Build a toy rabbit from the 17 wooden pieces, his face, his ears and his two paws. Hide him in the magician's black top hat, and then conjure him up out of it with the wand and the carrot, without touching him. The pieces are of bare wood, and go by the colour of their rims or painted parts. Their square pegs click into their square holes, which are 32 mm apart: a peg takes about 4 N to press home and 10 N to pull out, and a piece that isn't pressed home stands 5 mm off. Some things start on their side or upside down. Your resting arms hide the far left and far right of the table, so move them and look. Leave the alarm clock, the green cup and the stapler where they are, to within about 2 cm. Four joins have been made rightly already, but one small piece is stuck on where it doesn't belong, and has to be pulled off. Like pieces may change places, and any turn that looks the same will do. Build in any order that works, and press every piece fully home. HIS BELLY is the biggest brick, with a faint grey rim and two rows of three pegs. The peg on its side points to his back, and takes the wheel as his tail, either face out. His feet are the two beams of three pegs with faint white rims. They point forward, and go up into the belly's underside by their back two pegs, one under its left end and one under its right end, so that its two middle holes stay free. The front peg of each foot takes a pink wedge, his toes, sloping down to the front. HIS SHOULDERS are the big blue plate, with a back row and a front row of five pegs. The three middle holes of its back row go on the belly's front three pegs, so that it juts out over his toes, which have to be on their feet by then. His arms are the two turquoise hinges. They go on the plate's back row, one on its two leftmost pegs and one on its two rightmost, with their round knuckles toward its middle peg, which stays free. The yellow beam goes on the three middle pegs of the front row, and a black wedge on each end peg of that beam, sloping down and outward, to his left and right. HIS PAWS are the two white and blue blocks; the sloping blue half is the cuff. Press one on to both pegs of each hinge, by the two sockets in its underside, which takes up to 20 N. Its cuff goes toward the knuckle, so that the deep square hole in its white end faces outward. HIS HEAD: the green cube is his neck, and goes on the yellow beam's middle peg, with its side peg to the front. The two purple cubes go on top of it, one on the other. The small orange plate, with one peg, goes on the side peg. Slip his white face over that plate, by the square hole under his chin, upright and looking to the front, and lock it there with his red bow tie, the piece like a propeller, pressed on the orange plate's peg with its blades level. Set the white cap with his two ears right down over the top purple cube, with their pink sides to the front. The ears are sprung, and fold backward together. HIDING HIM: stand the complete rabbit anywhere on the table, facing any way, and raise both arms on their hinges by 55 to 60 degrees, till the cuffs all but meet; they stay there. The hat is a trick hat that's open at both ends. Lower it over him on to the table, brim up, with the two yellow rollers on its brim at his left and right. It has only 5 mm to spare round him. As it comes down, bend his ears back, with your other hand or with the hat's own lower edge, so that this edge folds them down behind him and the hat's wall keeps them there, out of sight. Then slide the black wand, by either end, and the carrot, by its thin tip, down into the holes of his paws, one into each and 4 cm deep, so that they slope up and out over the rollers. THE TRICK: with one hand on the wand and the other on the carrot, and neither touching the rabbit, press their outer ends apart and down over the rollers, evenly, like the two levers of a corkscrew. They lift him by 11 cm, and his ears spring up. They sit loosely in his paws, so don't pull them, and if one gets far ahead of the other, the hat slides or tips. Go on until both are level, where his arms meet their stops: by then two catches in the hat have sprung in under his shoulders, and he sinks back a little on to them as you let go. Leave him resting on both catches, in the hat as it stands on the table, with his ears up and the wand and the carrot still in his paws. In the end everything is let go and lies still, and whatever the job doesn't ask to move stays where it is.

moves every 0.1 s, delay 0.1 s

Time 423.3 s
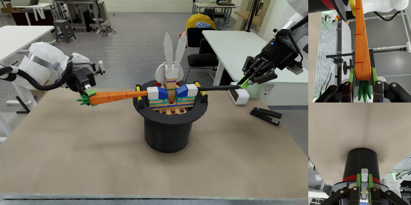C538 R576580377450586493516501401011e597502265 L453580356564501423502400499030e382521314

R498489499501500492490 L504489501499500507490
R498491499500500493490 L504492501498500505490
R498492499500500494490 L504492501499500505490
R498493499500500495490 L503493501499500504490
